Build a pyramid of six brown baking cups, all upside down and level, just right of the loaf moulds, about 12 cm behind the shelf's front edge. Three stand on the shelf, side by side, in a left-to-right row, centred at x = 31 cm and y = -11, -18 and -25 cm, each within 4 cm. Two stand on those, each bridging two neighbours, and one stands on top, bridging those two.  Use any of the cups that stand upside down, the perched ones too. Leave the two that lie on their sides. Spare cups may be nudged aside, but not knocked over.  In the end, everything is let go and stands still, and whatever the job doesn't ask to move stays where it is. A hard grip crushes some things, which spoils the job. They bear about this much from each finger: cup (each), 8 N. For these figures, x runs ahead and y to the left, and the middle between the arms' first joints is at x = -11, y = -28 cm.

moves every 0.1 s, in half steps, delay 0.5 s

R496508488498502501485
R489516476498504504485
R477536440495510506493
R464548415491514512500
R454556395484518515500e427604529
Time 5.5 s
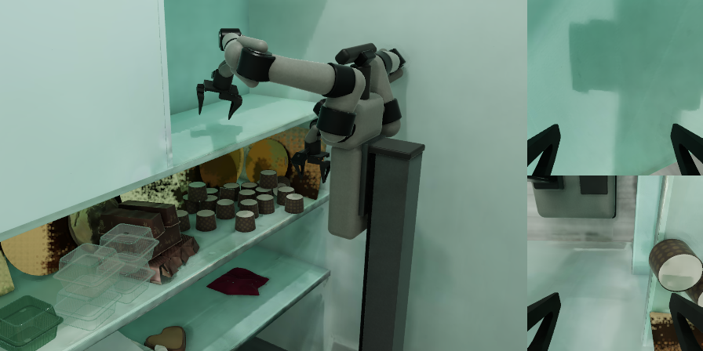C520 R545679724501600496420504559090e611580744 L463610684475596516596522518089e496557605

R449556398481526514500e435616516
R429540428483534520500
R426532438480540523500
R427524449479544526500
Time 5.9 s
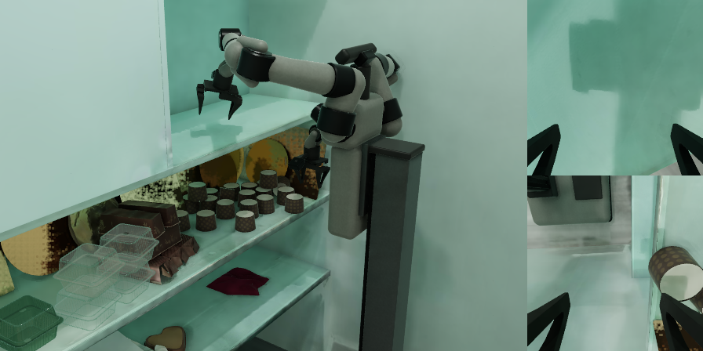C520 R542684719497600496424500565074e606588747 L463610684475596516596522518089e496557605

R425520473482550529500
R451508474486528518500
R449514478484536522500e557690393
R432520473479544528500e541662374
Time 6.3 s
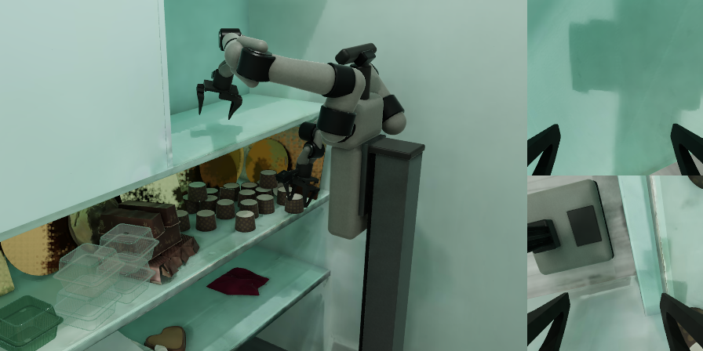C520 R529693702481597488439498579074e596611749 L463610684475596516596522518089e496557605

R414506492481536534500
R404490515486526538500
R406490545496520535500
R423496537496512528500e492528469
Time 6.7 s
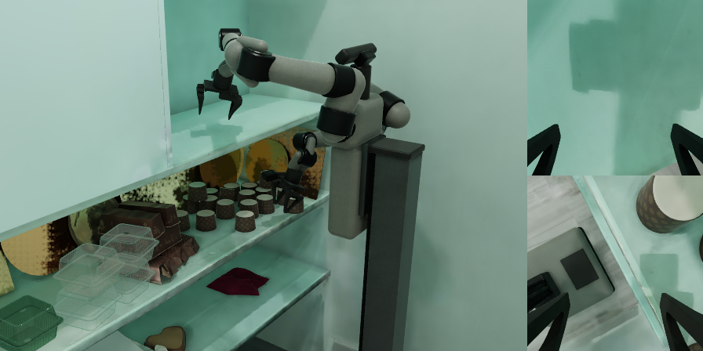C520 R514695699461591488461496592074e599637742 L463610684475596516596522518089e496557605

R448502521496506518500e494530465
R469510508497504510500
R486508498
R494500499
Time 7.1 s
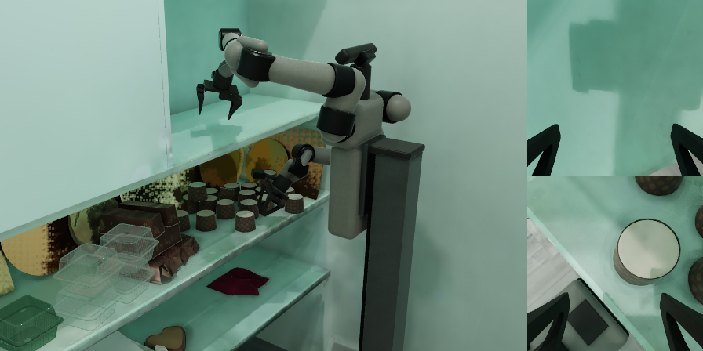C520 R497696699438578490484500599074e603657726 L463610684475596516596522518089e496557605

R495494496
R496494498
R496494498
R496494498
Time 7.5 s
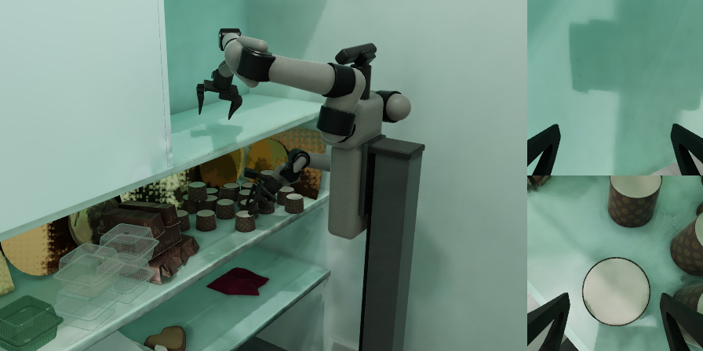C520 R488698704430571492489500599074e601660722 L463610684475596516596522518089e496557605

R499496498
hold
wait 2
R498508501
R497518502
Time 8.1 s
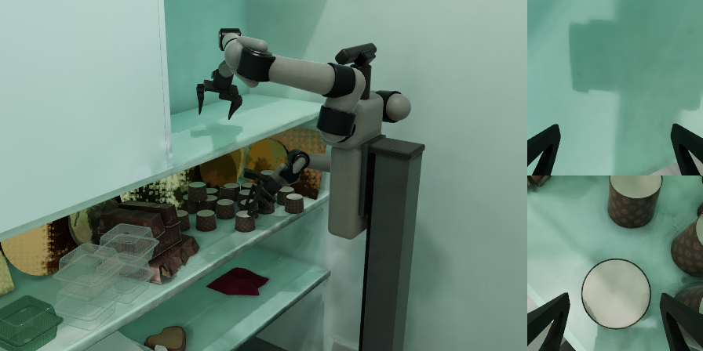C520 R487698704430570492489500599074e601661722 L463610684475596516596522518089e496557605

R491530502
R483536500e488516477
R482524499e488518474
R489516496
R496512505
R499508506
R498502504
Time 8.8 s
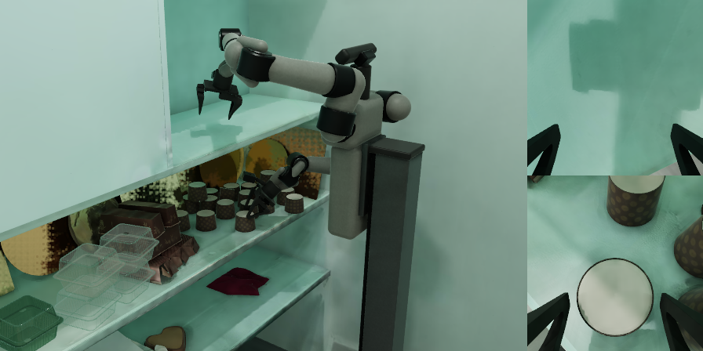C520 R486702704429570492488499599074e601661721 L463610684475596516596522518089e496557605

R499502506
R501504504
R501504504
hold
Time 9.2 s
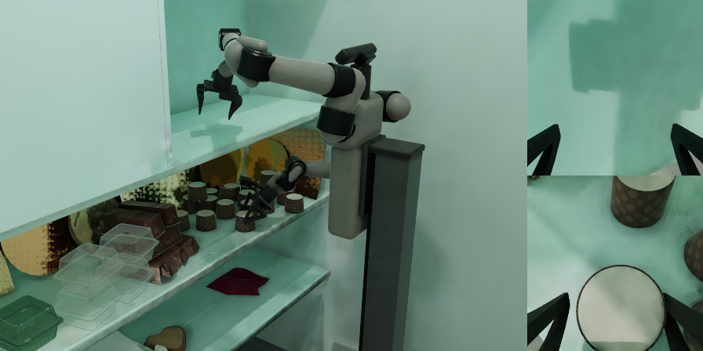C520 R484704703429570491487500599074e599663719 L463610684475596516596522518089e496557605

hold
hold
hold
hold
R501500502500500500485
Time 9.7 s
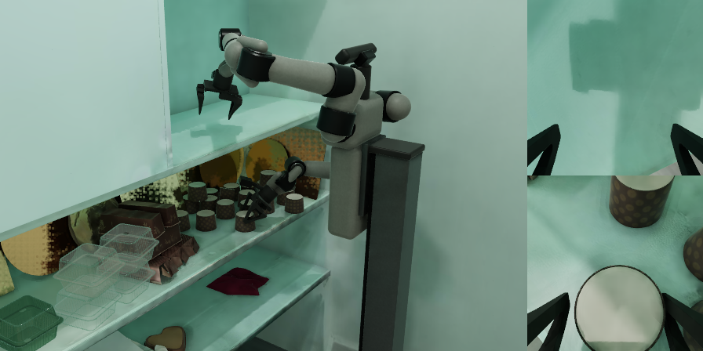C520 R484705703429570491488500599074e599663719 L463610684475596516596522518089e496557605

R501500502500500500485
R500498500500500500493
hold
R494488495e495510484
R488476491e488512481
R476462478
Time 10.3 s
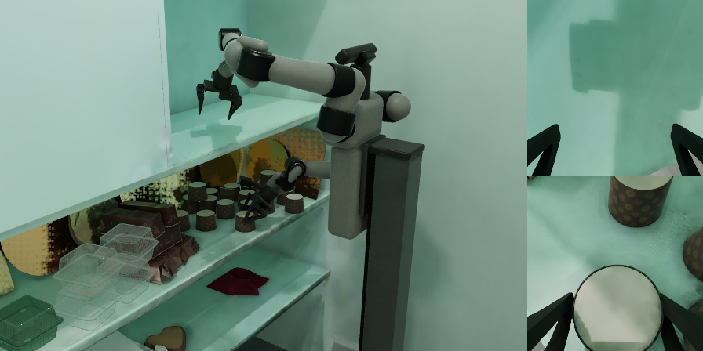C520 R484705703429570492488500599064e599663718 L463610684475596516596522518089e496557605

R464454472
R450460463
R442472453
R433496443e428516444
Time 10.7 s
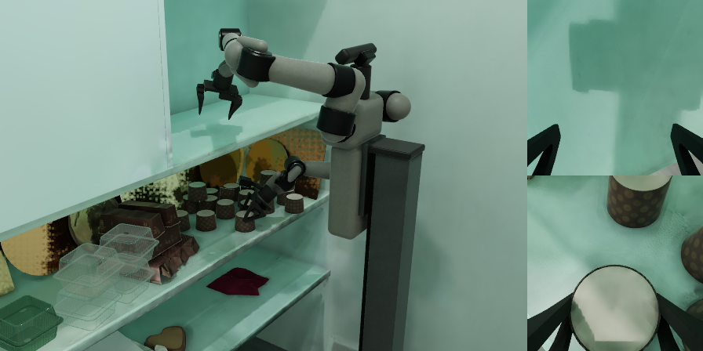C520 R484705703430570492488499599062e599664718 L463610684475596516596522518089e496557605

R421504434e420514433
R425506429
R435506433
R452498463
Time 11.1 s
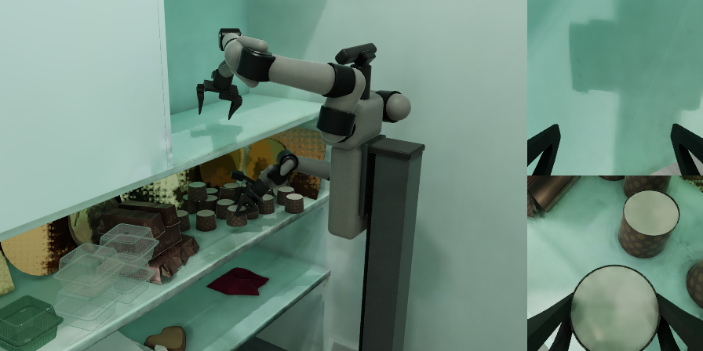C520 R476697698429570492489500599062e589666712 L463610684475596516596522518089e496557605

R469496476
R483492490e489502478
R492494493e497504482
R501500492
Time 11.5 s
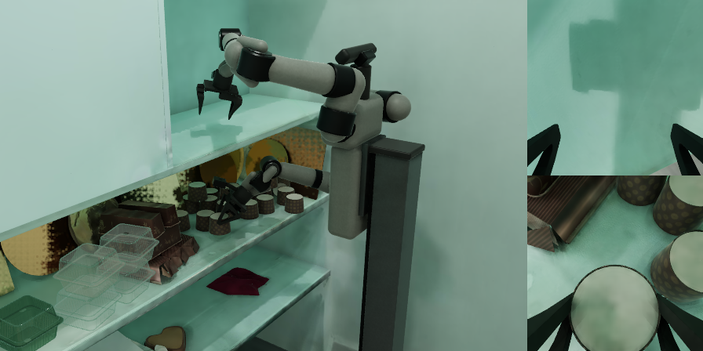C520 R462699686430571492489501599062e576668702 L463610684475596516596522518089e496557605

R504498495
R502498496
R502498496
hold
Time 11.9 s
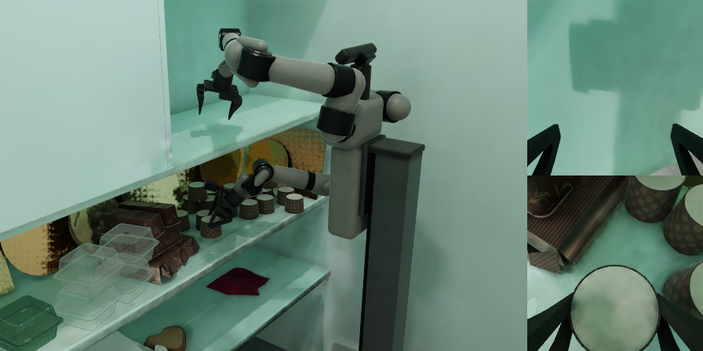C520 R456700682429570493489499599062e570668698 L463610684475596516596522518089e496557605

hold
R490502490
R478506481
R478516481
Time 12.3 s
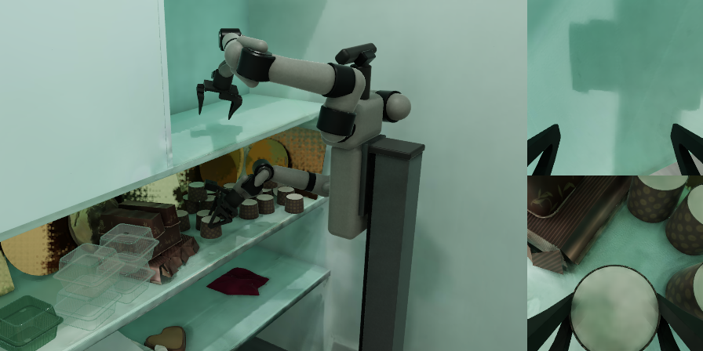C520 R456700682429570492489499599062e570668697 L463610684475596516596522518089e496557605

R484518489
R493522498e501504482
R497520500e503506480
R499512496
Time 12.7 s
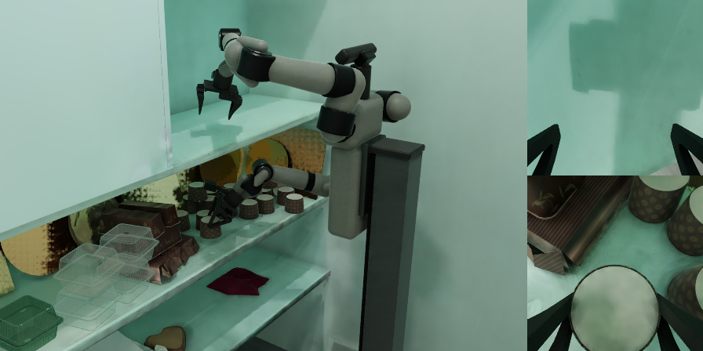C520 R455700681430570492489500599062e570668696 L463610684475596516596522518089e496557605

R498506504
R495500506
R496502505
R496502505
